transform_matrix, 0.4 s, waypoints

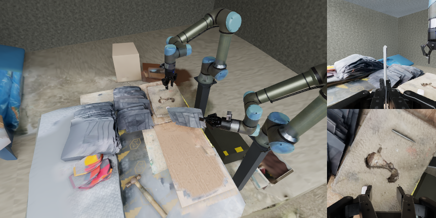R 465 -213 187, 0 0 -100, -95 -31 0, 48. L 434 196 214, 74 -68 -5, -68 -74 -4, 5. Camera 959 823 1057, -28 -66 -70, -92 40 0
right matrix: 0.312 -0.950 -0.002 0.465 -0.950 -0.312 -0.003 -0.213 0.003 0.003 -1.000 0.187; gripper: 0.048
left matrix: 0.011 -0.677 0.736 0.434 -0.061 -0.735 -0.675 0.196 0.998 -0.038 -0.049 0.214; gripper: 0.005

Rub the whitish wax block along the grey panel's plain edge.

right matrix: 0.312 -0.950 0.000 0.458 -0.950 -0.312 -0.003 -0.230 0.003 0.001 -1.000 0.209
left matrix: 0.009 -0.677 0.736 0.435 -0.060 -0.735 -0.675 0.196 0.998 -0.038 -0.047 0.228; gripper: 0.000
